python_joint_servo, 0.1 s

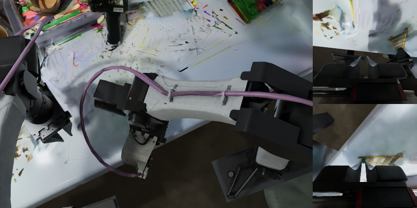R joints 53 97 55 -49 0 -90, 191 -38 14, -1 -2 -100, 60 80 -3, 12. L joints -12 83 62 -69 0 -28, 196 173 102, -1 0 -100, 29 -96 0, 18. Camera -1 -1 853, 24 -4 -97, -33 -94 -4
right.servo_j([0.921, 1.693, 0.960, -0.862, 0.004, -1.572])
right.gripper.move(0.012)
left.servo_j([-0.204, 1.442, 1.076, -1.211, 0.003, -0.494])
left.gripper.move(0.018)

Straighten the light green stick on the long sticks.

right.servo_j([0.915, 1.702, 0.978, -0.871, 0.004, -1.569])
right.gripper.move(0.025)
left.gripper.move(0.017)
